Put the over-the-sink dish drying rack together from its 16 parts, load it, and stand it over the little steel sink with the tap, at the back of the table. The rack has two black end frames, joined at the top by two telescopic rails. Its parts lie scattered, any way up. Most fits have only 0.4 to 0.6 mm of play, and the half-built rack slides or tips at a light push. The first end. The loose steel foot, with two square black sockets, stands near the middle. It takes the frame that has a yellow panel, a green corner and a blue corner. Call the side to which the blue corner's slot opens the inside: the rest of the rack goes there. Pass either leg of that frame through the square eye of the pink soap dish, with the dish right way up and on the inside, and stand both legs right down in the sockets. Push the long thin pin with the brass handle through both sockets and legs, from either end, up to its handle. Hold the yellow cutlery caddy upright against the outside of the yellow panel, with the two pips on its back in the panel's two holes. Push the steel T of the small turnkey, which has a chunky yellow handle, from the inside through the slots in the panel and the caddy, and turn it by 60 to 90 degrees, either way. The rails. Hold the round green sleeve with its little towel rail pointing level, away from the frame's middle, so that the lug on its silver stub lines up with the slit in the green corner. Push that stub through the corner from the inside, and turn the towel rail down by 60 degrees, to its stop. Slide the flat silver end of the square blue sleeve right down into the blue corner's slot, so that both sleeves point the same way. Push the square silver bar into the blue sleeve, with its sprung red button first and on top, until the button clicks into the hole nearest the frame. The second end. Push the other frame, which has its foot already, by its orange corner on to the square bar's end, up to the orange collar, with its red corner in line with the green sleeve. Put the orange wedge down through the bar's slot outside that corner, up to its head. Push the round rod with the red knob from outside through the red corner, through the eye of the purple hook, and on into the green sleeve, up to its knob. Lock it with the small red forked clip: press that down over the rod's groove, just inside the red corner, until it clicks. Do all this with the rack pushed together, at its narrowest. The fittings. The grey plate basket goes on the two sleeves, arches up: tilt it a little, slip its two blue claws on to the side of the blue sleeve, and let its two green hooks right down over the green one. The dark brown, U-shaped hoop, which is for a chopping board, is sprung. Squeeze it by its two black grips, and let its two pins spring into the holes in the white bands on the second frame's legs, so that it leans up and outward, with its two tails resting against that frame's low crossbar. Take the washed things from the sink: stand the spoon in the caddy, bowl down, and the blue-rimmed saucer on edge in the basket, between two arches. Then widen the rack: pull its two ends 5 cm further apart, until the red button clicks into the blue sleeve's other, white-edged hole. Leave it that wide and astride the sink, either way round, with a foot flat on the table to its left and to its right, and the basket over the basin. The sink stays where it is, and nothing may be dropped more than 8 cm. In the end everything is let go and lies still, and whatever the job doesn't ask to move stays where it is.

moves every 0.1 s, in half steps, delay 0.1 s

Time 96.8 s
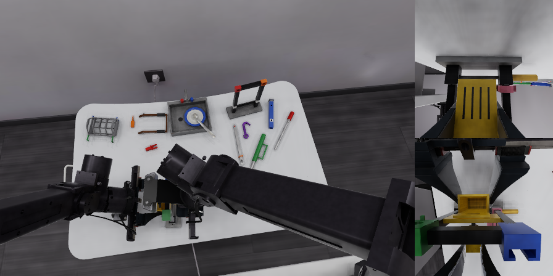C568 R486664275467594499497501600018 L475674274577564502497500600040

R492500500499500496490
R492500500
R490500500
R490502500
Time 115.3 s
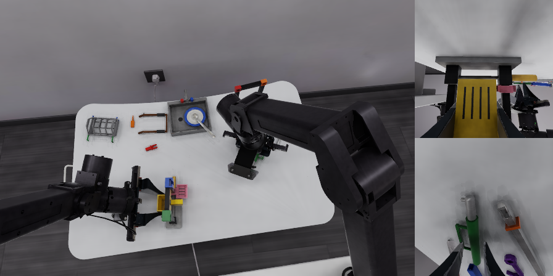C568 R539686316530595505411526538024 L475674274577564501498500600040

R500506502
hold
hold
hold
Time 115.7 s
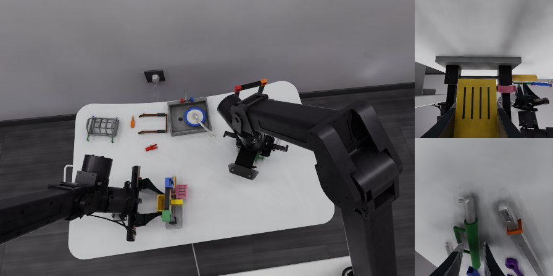C568 R539687316530595506411526538024 L476674274577564501498500600040

hold
hold
R500500500502500500476
R500498500502500500476
R498498500500500500488
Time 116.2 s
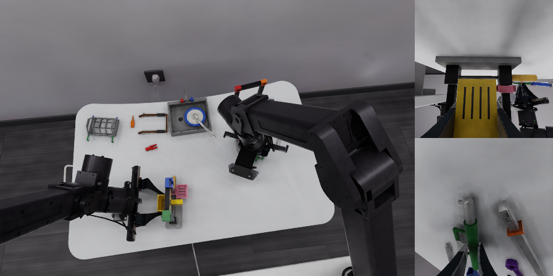C568 R539687316530595506411526538013 L476674274577564501498500600040

R498498500500500500488
R498498500500500500488
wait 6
R502486500
R502474500
R500442498
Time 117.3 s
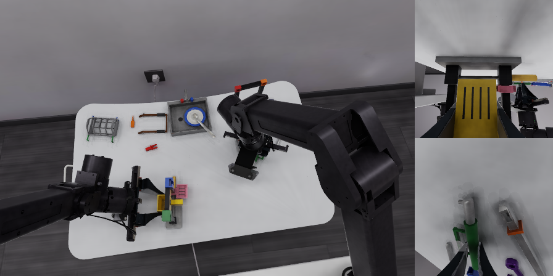C568 R539685315530595505411526537013 L476674274577564501498500600040

R496418499
R482414481500508498490
R472422461499516496490
R448436425502534502490
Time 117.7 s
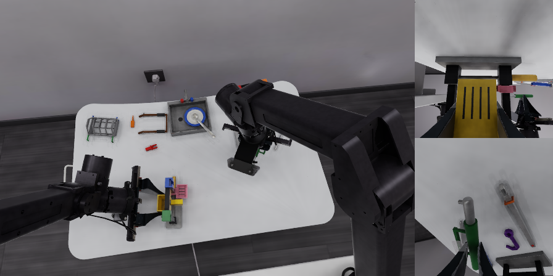C568 R535671313531595505412527540013 L476674274577564501498500600040

R431444404506550509490
R421450385507564515490
R423456375504572518490
R434460367499582516490
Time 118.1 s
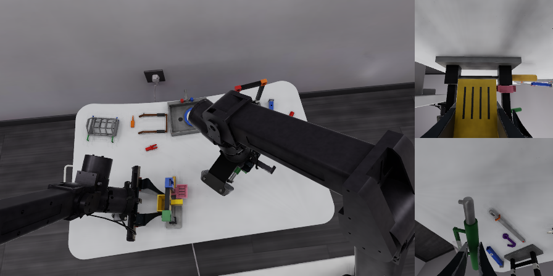C568 R521661294525597500429519567013 L476674274577564501498500600040

R439462361497588513490
R456470383491588504490
R464478405485584497490
R465488438484572493490
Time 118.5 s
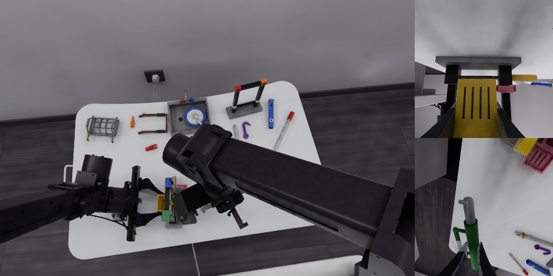C568 R511654272518597486469519593013 L476674274577564501498500600040

R456494456486560491490
R453498471488538492490
R451498479491522496490
R461498488496510499490
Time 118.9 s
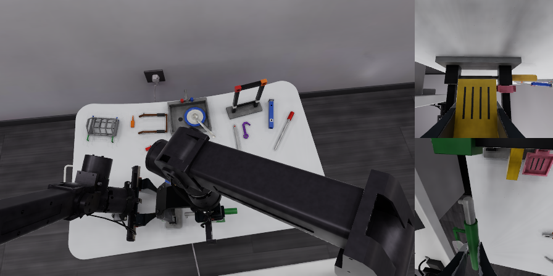C568 R503654267517596476495525597013 L476674274577564501498500600040

R472500491496506499490
R487500495
R495502497
R497500496
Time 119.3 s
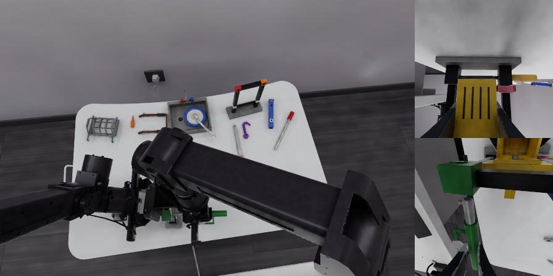C568 R499654266517595475497526597013 L476674274577564501498500600040

R497500496
R497502496
R497502496
hold
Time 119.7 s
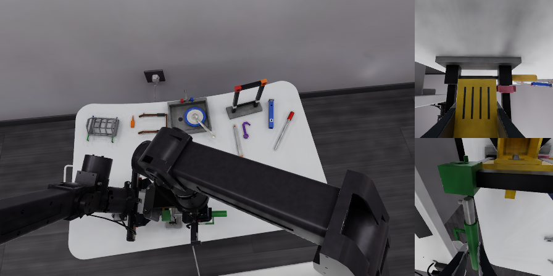C568 R499654266517595475498526596013 L476674274577564501498500600040

hold
hold
hold
R496500501
R492500500
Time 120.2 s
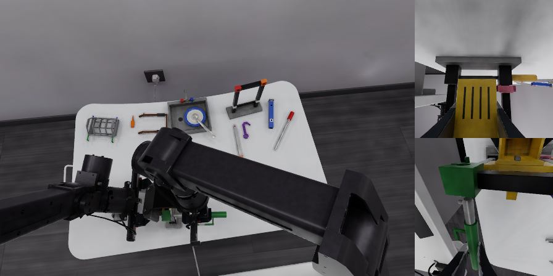C568 R499654266517595474498527596013 L476674274577564501498500600040

R492500500
R491500498
R491500498
R491500498
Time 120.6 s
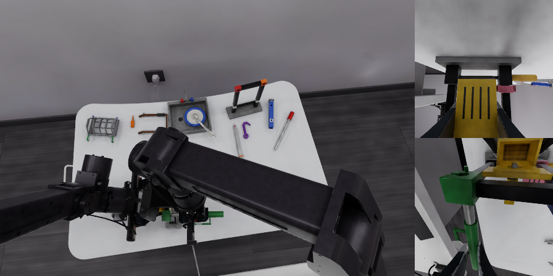C568 R497654266517595474498527596013 L476674274577564501498500600040

R489498498
R485498499
R490500500
hold
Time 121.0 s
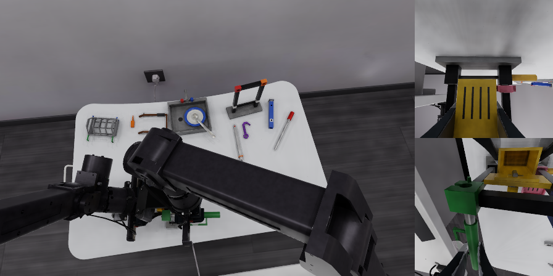C568 R495654266517595474498527596013 L476674274577564501498500600040

hold
hold
R494500501
R490500500
R485500499
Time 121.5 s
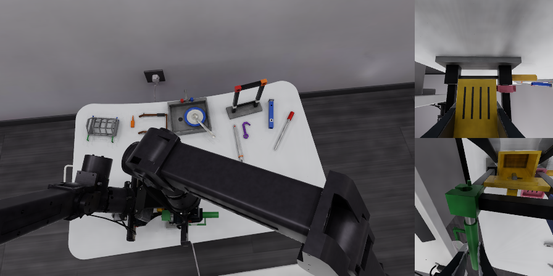C568 R494654266517595474498527596013 L476674274577564501498500600040

R485500499
R488500500
R490498500
R490500500
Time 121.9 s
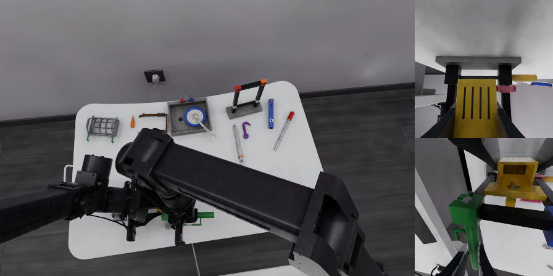C568 R492654266517595474498527596013 L475674274577564501498501600040

R492500500
R494500499
R496500501
hold
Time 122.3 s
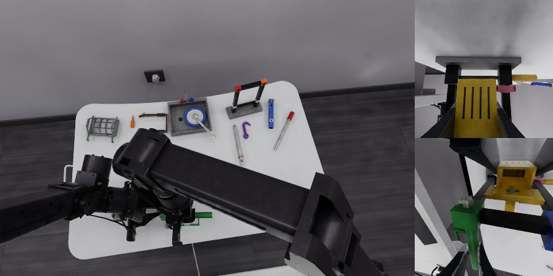C568 R491654265517595474498527596013 L475674274577564501498501600040

hold
hold
R498500500508500498490
R498500500516500499490
R498502502531498500490
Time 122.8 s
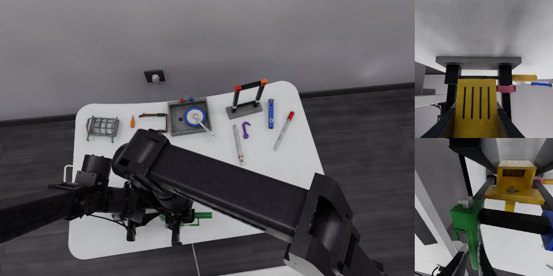C568 R491654265518596477498524597013 L475674274577564501498501600040

R499502504541498502490
R499500504546500503490
R497500505546502503490
R499500504545502501490
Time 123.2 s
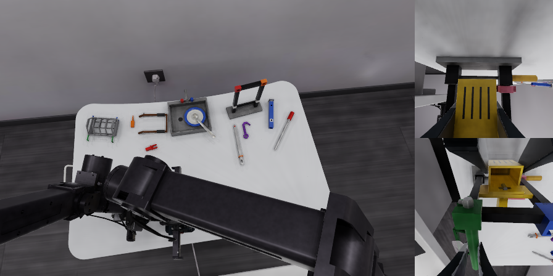C568 R491654265518598503497498600013 L475674274577564501498501600040

R499500504545502501490
R499500504543502501490
R499500504544502503490
R499500504544502503490
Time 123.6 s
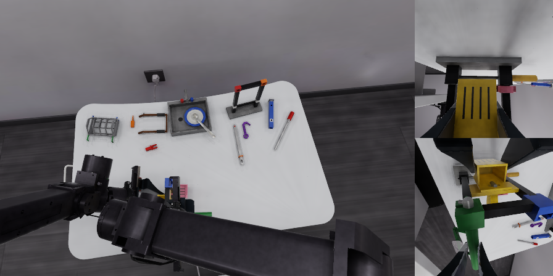C568 R491654265517594529497471596013 L475674274577564501498501600040

R499500504546502503490
R499500504546502503490
R499500504544500503490
R499500504542500504490
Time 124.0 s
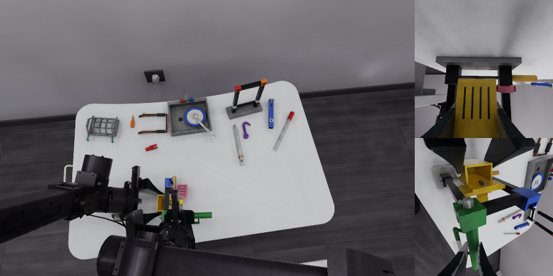C568 R491654265516583554497446584013 L475674274577564501498501600040

R499500504543502501490
R499498504533502501490
R501498504525500501490
R500500502513500502490
